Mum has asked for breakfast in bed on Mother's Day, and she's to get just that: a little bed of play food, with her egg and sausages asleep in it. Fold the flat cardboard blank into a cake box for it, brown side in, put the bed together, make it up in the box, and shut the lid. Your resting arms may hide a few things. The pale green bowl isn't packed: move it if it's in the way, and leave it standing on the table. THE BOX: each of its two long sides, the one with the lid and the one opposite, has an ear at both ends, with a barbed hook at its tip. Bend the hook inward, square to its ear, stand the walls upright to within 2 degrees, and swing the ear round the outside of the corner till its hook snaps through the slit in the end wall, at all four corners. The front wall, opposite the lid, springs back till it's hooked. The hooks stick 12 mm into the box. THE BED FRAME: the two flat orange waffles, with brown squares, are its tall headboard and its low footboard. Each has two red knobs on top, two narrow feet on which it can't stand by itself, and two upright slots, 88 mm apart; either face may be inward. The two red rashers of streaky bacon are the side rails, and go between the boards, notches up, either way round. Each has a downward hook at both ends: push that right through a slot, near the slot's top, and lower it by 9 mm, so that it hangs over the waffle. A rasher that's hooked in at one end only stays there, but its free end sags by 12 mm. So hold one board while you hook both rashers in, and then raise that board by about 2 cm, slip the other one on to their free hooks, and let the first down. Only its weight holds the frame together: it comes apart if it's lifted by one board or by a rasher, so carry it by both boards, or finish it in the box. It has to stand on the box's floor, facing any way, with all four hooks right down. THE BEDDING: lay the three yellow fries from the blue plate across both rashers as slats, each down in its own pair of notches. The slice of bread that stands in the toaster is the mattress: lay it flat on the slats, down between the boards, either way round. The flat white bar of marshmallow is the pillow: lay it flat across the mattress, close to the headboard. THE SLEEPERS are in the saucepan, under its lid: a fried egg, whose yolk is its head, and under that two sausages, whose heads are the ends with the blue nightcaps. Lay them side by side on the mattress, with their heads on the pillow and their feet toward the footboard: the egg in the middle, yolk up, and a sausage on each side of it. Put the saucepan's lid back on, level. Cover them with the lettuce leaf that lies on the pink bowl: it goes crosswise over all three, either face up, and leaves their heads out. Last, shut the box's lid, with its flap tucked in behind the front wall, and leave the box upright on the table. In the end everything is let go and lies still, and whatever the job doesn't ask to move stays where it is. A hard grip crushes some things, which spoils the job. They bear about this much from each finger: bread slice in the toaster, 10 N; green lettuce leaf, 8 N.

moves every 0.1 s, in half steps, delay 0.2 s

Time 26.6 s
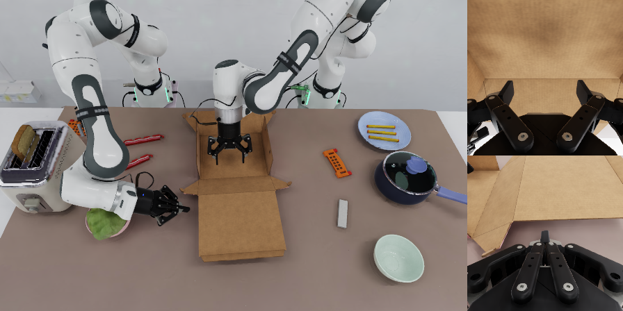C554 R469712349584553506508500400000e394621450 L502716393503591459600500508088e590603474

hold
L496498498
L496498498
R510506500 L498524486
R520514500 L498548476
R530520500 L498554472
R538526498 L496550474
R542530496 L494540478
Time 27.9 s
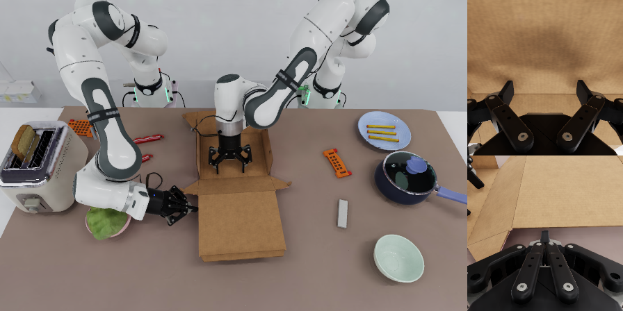C554 R476716351584554507508500400000e396622448 L502726390503592462600501508088e589608467

R514510488 L498540496
R510506486 L498540498
R512482494 L500540500
R514458502 L500540500
R512436514 L500540500
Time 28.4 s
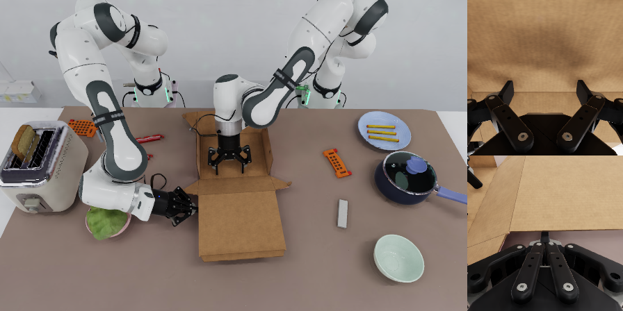C554 R478718351584554508509501400000e397623448 L501726389503591459600500508088e588608467

R506416526 L500540500
R502406544 L498540502
R502400558 L498540504
R502402572 L496540506
R502406582 L496540506
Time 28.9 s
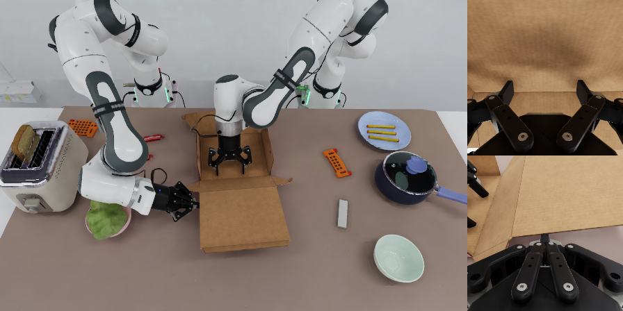C554 R479709354583555507508499400000e397618452 L502726388503591459600500508088e588608467

R504418586 L496540506
R506428584 L496540508
R508438578502500494500 L496540508
R510450562502498494500 L498540508
R512456556500496492500 L498540508
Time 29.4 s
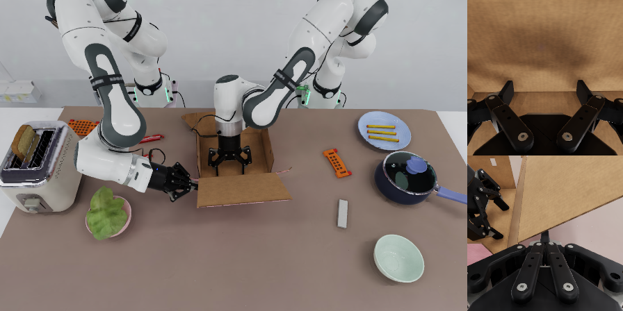C554 R478700363583556506507500400000e398608462 L502726388503591459600500508088e588608467

R512460550500496492500 L498540508
R514462548500496490500 L498540506
R514462546498496490500 L498540506
R514462546498496492500 L498540506
R516462546498496492500 L498540506
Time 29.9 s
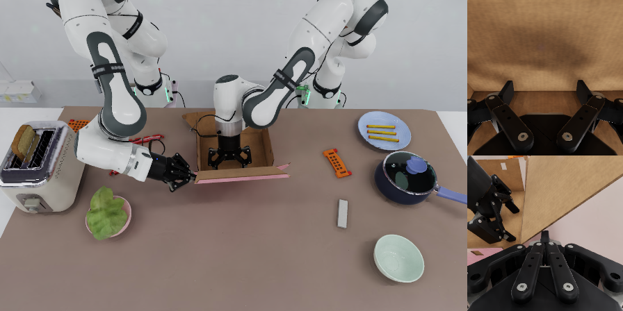C554 R477697369583556506506501400000e399603468 L501726388503591459600500508088e588608467

R516460546498496492500 L498540506
R516462542498496492500 L500540506
R514464536498496492500 L500540506
R514466528498496492500 L500540506
R514468524498496492500 L500540506
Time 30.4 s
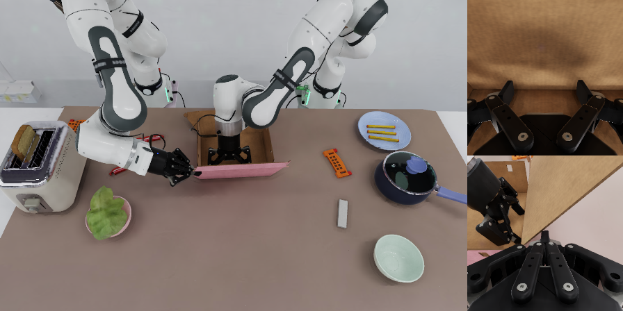C554 R477696373582556506506501400000e400601471 L501726388503591459600500508088e588608467

R514468522498496490500 L500540506
R514470520498498490500 L500540506
R508474518498498494500 L502540506
R504482514 L502540506
R502488508 L502540506
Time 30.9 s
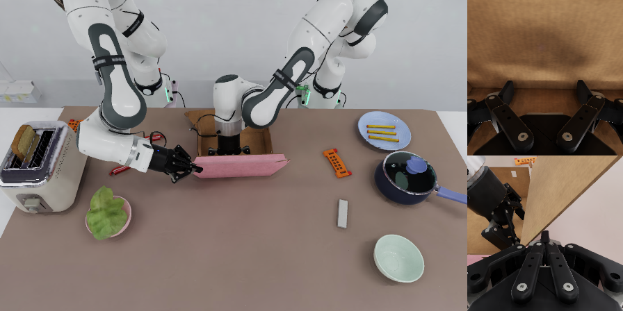C554 R478694375584554507507501400000e401600473 L501726388503591459600500508088e588608467

R502494504 L502540506
L502540506
L502540506
L502540506
L502540506
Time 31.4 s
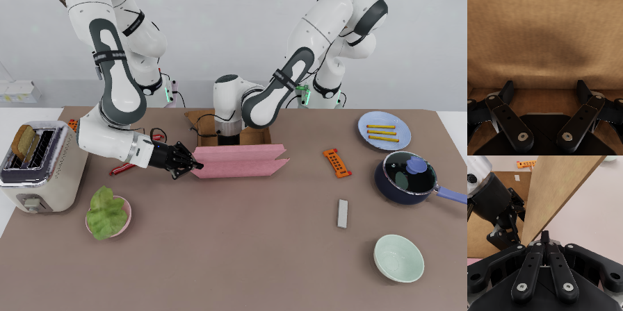C554 R479692376584553507508500400000e402599475 L501726388503591458600500507088e588608467

R476486498 L502514512
R454472496 L502488520
R434462494500502504500 L502462526
R422458488502506512500 L504438530
R426470486506514528500 L516418534500488500500
R434482490512518544500 L528406540498476500500
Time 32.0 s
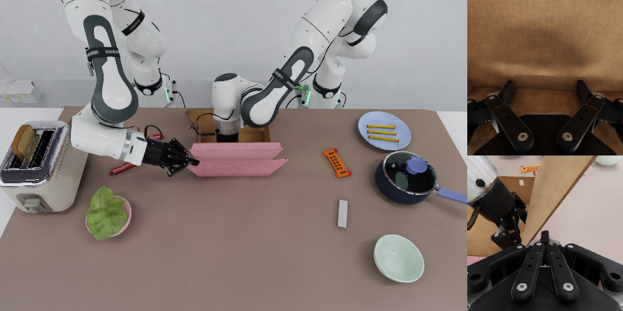C554 R473687377585551508508501400000e402597478 L499724391501592460600502508088e588607469

R446496498516522554500 L544412548500464500500
R454502500516524558500 L554422556500454502500
R460510500512528558500 L564436556500448504500
R462516500510530560500 L568446552500446504500
R464522502508530558522 L574454544500446504500
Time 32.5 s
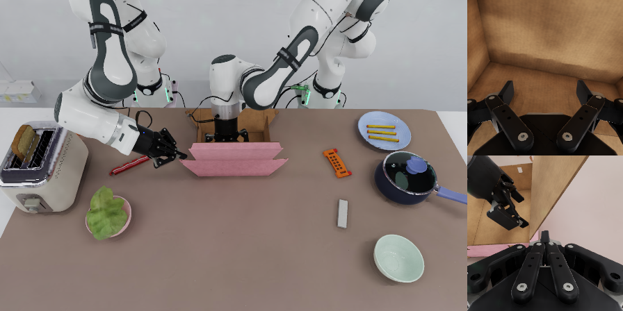C554 R466683379571570506497512401000e406593486 L500710396504593462596507529088e590601477

R466522504508532558522 L576456538502446504500
R468522504506532556521 L578458532502444506460
R472522504504532556509 L578460530502444506460
R476524504500532556500 L578462528502444506460
R478526504498532554500 L578462526502444506460
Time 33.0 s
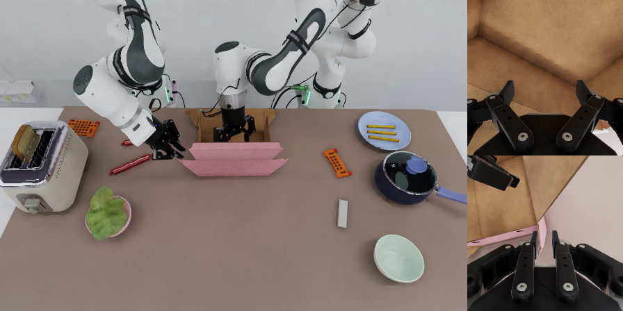C554 R463686385545589505476518404022e412591494 L509703400510594467580512559071e592597486

R480530502496532552500 L580464524502444506466
R482532500494532552500 L580464522502446506476
R484540494492532552500 L582466522500446506491
R488548490490532550500 L582466520500444506500
R496534480490522534500 L582466522502444508500
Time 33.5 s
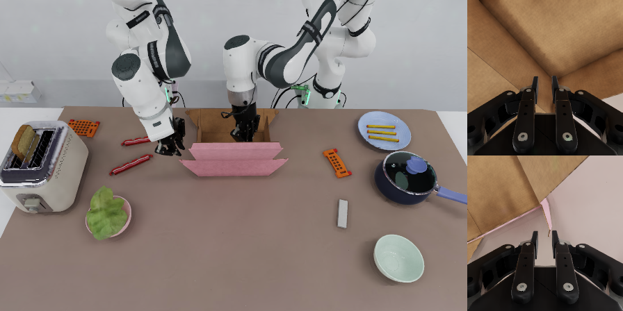C554 R459693391514599505454511412022e415591497 L519698401513596474555515582022e595594492

R504522470490512516500 L582466522502444508500
R508510458490506506500 L582468520502444508500
R506506454490504502500 L580470520502444508500
R506506454490502502500 L578474520502444508500
R508504454490500500500 L574476518504446508500
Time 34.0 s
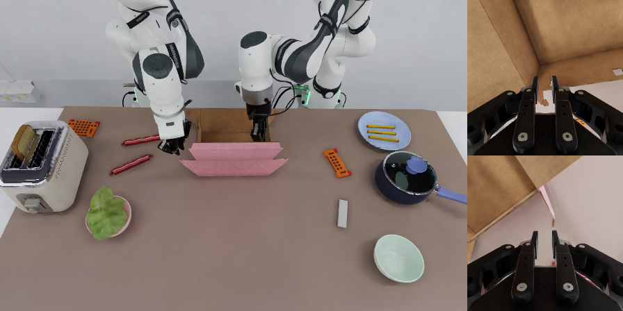C554 R458696395500600504445504417022e416591497 L530693401513597481522516596022e597592498

R508504460492500500500 L572480516504446508500
R510504470 L568484512504446510500
R508500480 L564490508506444510500
R506498490 L562494504506444512500
R502496496 L558500502508446512500
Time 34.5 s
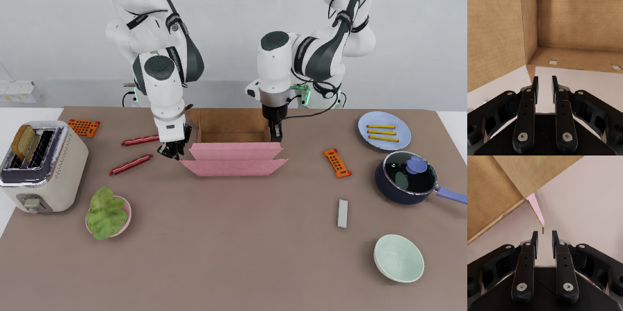C554 R459698389500600500444500417022e415591494 L540691399511599488488513598022e599592501

R498496502 L552502500508446512500
R496496504 L544510500508448512500
R496498506 L536514502508454510500
R496498506 L526518506508462508500
R496498506 L516520508508470508500
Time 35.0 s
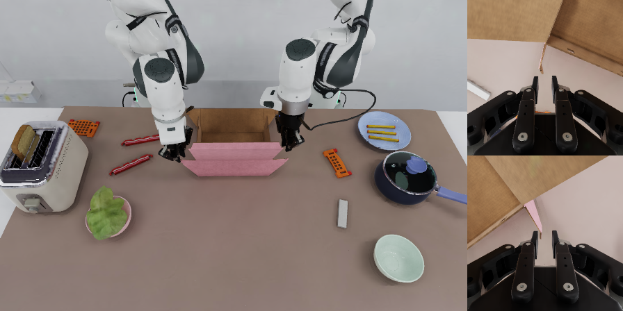C554 R460697388500600500445500417022e415592492 L549691395505600494456508589022e601592500

R496498506 L510522508508474508500
R494498506 L506522508506476506500
R494498506 L506522506506478506500
R494498506 L504522504506478506500
R494498506 L502518504504482506500
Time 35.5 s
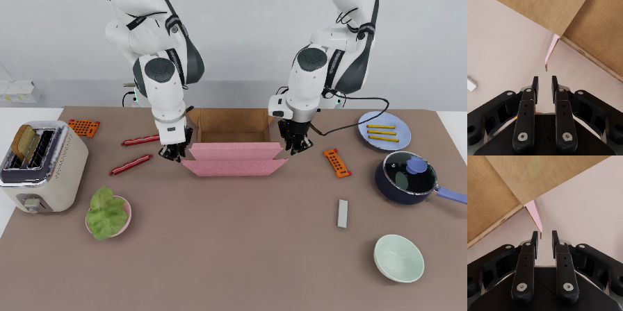C554 R460697388500600500445500417022e415592493 L552695394503600498442503581022e601592497

R494498506 L502512506502488506500
R494498506 L500506508502492504500
R496498506 L500502510502494502500
R496498504 L500500510
R496500504 L500500510
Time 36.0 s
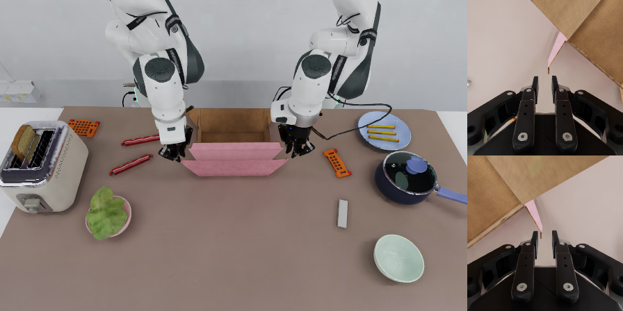C554 R459697388500600500445500417022e415592493 L552697393501600500437501577022e602592495

L500500510
L500500510
L500500510
L500498508
L502498506
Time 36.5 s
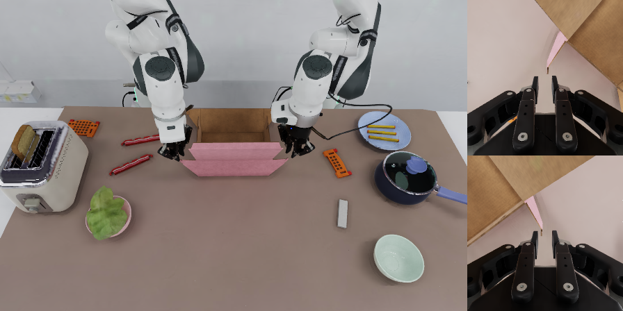C554 R459697389499600500445499417022e415591494 L552697394500600501435500576022e602592495

L502496504
L504496504
L504496504
L504496502
L502498502
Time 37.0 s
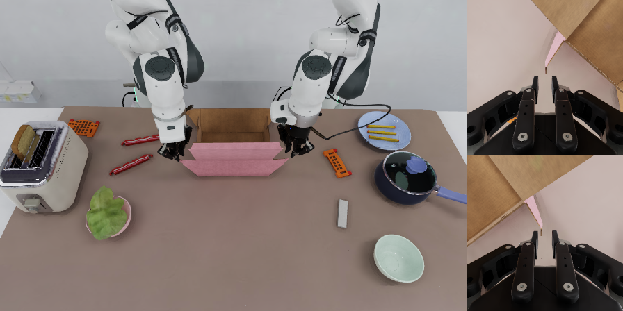C554 R459697389499600500445499417022e415591494 L552697394500600501435500576022e602592496

hold
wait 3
R500518504 L496518498500502502500
R496536510500504498500 L494536498500506502500
R494552514500506498500 L492552496500508502500
R494558516500508498500 L488560492500510502500
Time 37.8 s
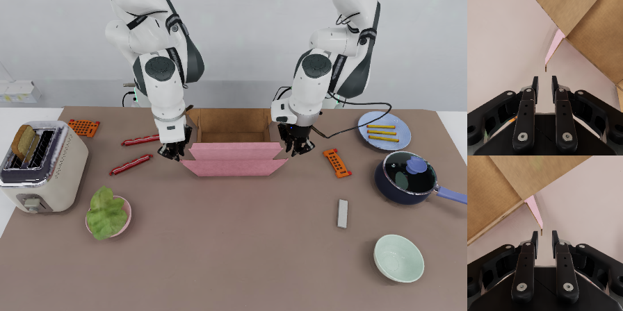C554 R458698390499600500444499417022e415591494 L552698395500600500435500576022e601592496

R498546512500506498500 L488552488500510502500
R502530504 L490536484498508500500
R504516498 L492522482498508500500
R506508494 L494514482498508500500
R506506494 L496510482498508498500
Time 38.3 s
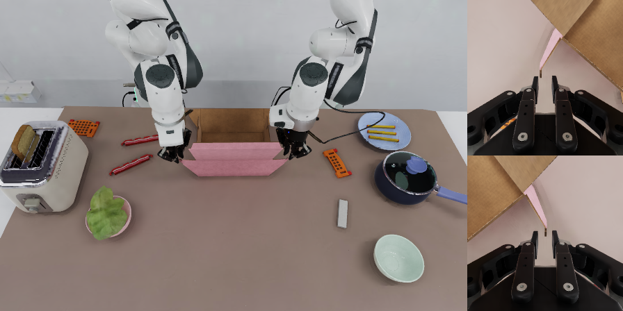C554 R457705392499600500443500418022e415591494 L551705397499600501436499577022e601592494

R506506494500504498478 L496510482498508498478
R506506494500502498478 L496510482498506498478
R506508494500502498478 L496508486498504500480
R506508496500502498493 L496504488500502500495
R506508496 L496502492
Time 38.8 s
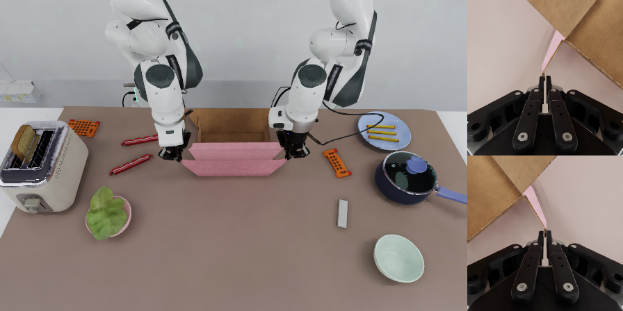C554 R457705392499600500442499419003e415591494 L551706395500600500438500578003e601593493

R506506496 L496502494
R506506498 L496502494
R506506498 L496502496
R506506498 L496502498
R506506500 L496502500
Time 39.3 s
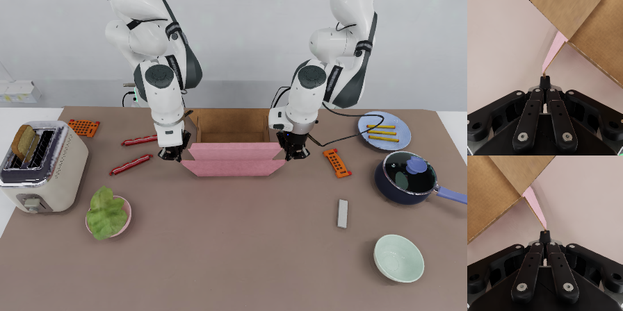C554 R457705392500600499441499419003e415592494 L551706394500600500438501579003e601593493

R506506500 L496502502
R508506502500514500497 L494502506502484502497
R510506506500530500497 L492502508502470502497
R512506508502540500497 L490502510502454502497
R512506512502544500497 L488502514502448502497
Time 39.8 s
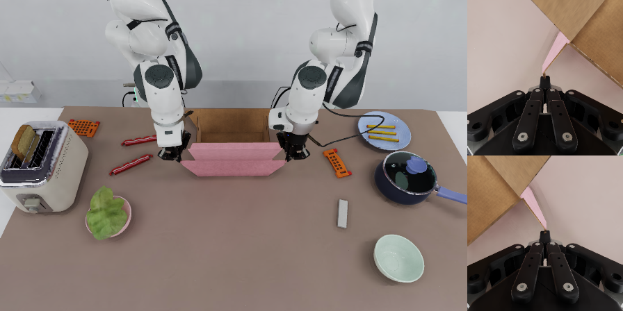C554 R457705391500600499438499422003e415592494 L551706394500600500437501577003e601593492

R514506514502546500497 L488502514502444502497
R514506514502548500497 L488502516500444502497
R514506516502548500497 L488502516500444502497
R514506518502548500497 L490502516500444502497
R514506518502548500497 L490502516500442502497
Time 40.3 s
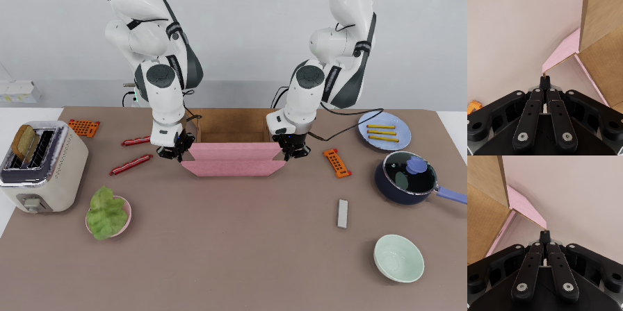C554 R458705392500600499415499447003e415592494 L550706395500600500415500552003e601593492

R514506520502548500497 L490502518500442502497
R514506520502548500497 L490502518500442500497
R514506520502548500497 L490502518500444500497
R514506520502548502497 L492502518502444500497
R514506520502548502497 L492502516500444500497
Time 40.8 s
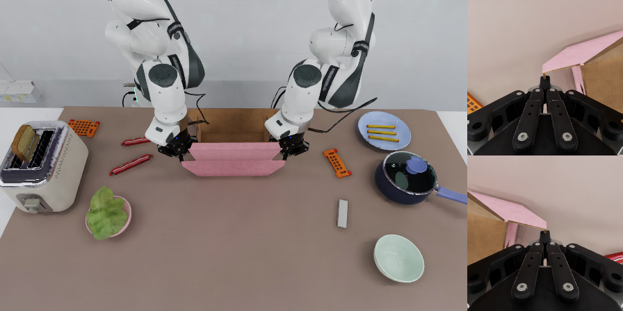C554 R460705392500600499402500478003e415592494 L548706396500600500402500520003e601593492

R514506520502548502497 L492502516500444500497
R514506520502548502497 L492502516500444500497
R514506520504548502497 L492502514500444500497
R514506520504548502497 L494502514502444500497
R512506518504546502497 L494502512502444500497
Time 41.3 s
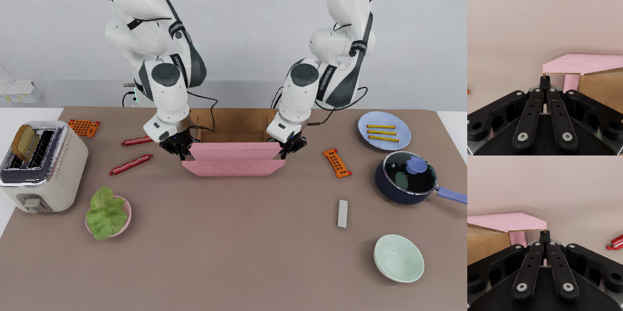C554 R461705393500600498401501512003e416592494 L546706396500600500401500487003e601593492

R512506518504546502497 L494502512502444500497
R512506516504548502497 L494502510502442500497
R512506516504548502497 L494502510502442500497
R508506514504532502497 L498502510502458500497
R506506514504516502497 L500502508502474500497
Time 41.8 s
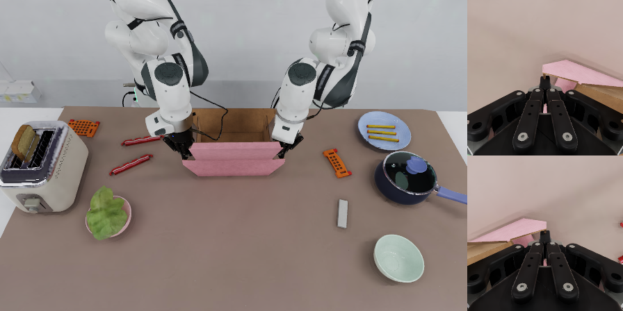C554 R463705394500600498409501541003e416592494 L544706397500600500409499458003e600593492

R504506514504506502497 L502502508502486498497
R504506514 L504502508502490498497
R504506514504500502515 L504502508502492498515
R504506512504500502515 L504502508502492498515
R504506512504498502515 L504502508502494498515
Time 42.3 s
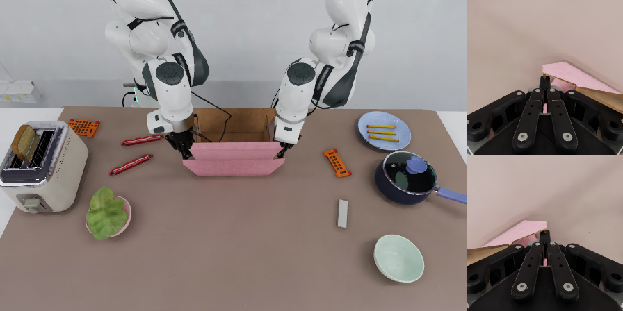C554 R464705394500600498414501551003e416592494 L543706397499600500415499448003e600593492

R500504510504498502505 L504500508
R496496506 L506496506
R492492502 L506492504
R492492502 L506492504
R494490500 L506492502
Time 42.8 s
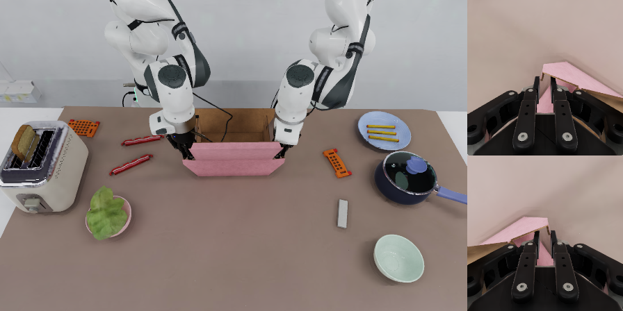C554 R465707395501600500414500550018e416592493 L543707398500600501416500445018e600593491

R496490500 L506492502
R498490500 L504492502
R498490498 L504492502
R496492498 L502494502
R496494500
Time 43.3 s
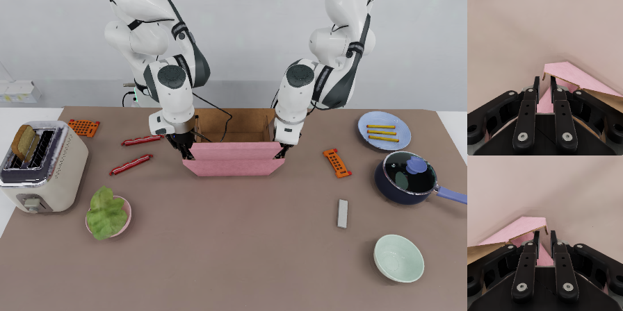C554 R464707396500600501414500550018e416592493 L544706398500600501416501445018e600593492

R496496500
R496498502
L502504502
L502504502
L502504502
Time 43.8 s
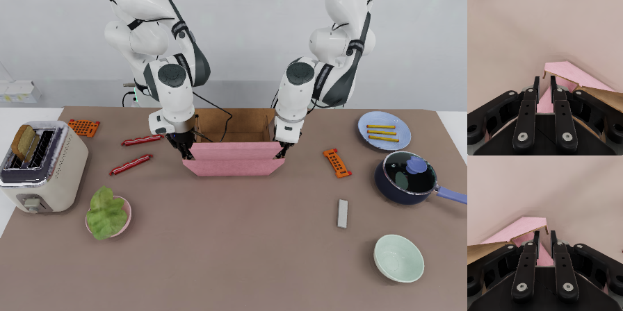C554 R464706395500600500413499550018e416592493 L544705398500600500416500445018e600593492

L500504502
hold
hold
hold
hold
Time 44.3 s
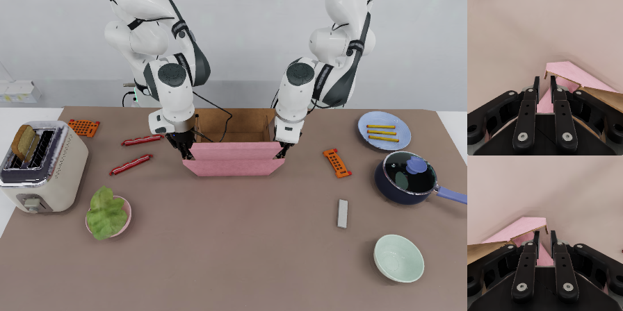C554 R464706395500600500413499550018e416592493 L544706398501600501416501445018e600593493

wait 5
R500474498498498500500 L500474498498504502500
R502448498498496500500 L498450498498506502500
R504436498496482500500 L498436498496522500500
R508432500494468498500 L496428500496536500500
R516440500494458496500 L492436502498546500500
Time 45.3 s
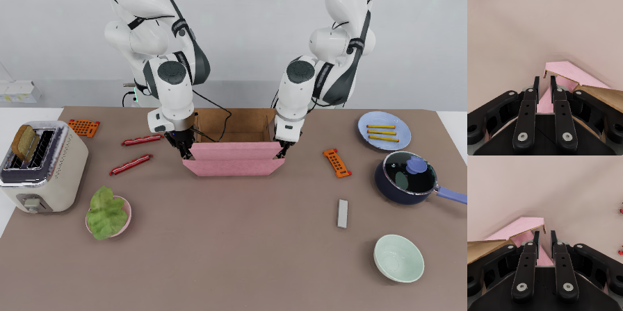C554 R463703395498600499412499548018e416591495 L544704398501600499416500446018e600593494

R520452502496456494500 L490446504500550500500
R524464504496454492500 L486458502504552502500
R524474504498454492500 L484466500506552502500
R524482502498454492500 L482474496506552502500
R526488500496454492500 L480478494508552502500
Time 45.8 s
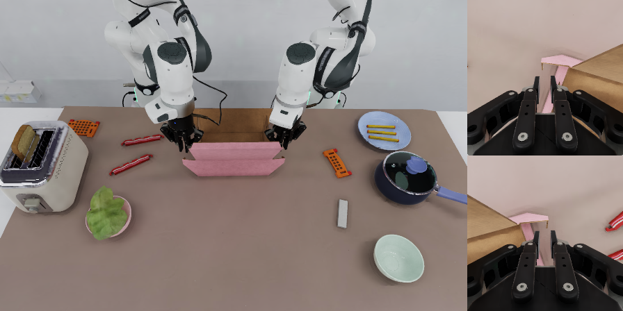C554 R464693394498600492402499517018e418590503 L544694397502600494403500475018e600592500

R528492498496454492540 L478484492508554502540
R528496496494454492540 L476488490508554502540
R528500496494454492540 L474494486508554504540
R528504494494454492540 L472500484510554504539
R528510494494454492527 L472508482510554502526
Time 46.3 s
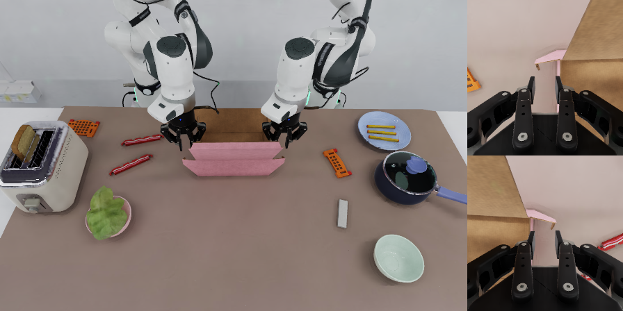C554 R466691393501599489401499485042e418590505 L542690396502600494400502507044e600592499

R528514494494454492515 L470512480512554502514
R528520494494454492500 L468520478512554502500
R528524494496456490500 L470524476510550502500
R526522494498468490500 L476522478510538502500
R526524494500476490500 L480522480508530500500
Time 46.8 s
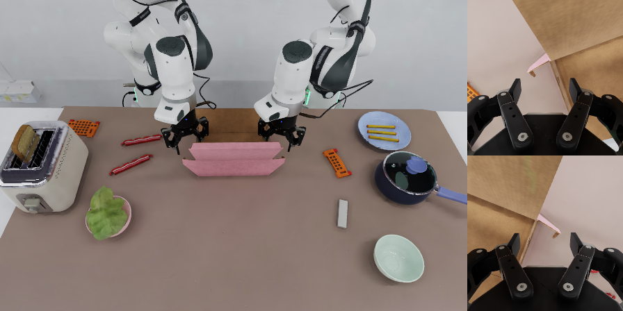C554 R468692391505599484411497454070e418590505 L539692395500600496408502538070e600592496

R526526494502482492500 L482520480506526500500
R528528494502484490500 L482518482506526500500
R530530492502484490500 L482518482506524500500
R530532490502484490500 L482518482506524500500
R530532490504486490500 L482518482504520502500
